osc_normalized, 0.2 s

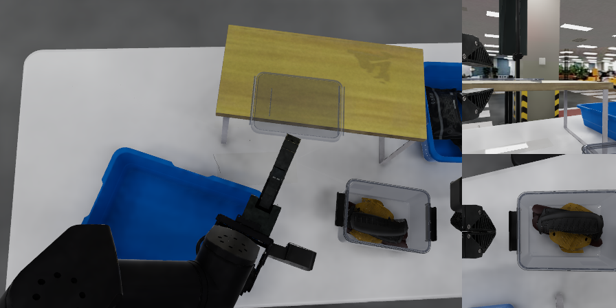R 431 -258 113, 1 0 -100, 99 -15 1, 0. L 555 75 175, 91 -41 0, 0 -1 -100, 30. Camera 294 210 869, 33 -4 -94, 0 -100 4

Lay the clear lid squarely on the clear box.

[0.000, 0.000, 0.000, 0.000, 0.000, 0.000, 1.00, 0.079, -0.037, -0.015, 0.013, -0.009, 0.010, 0.41]
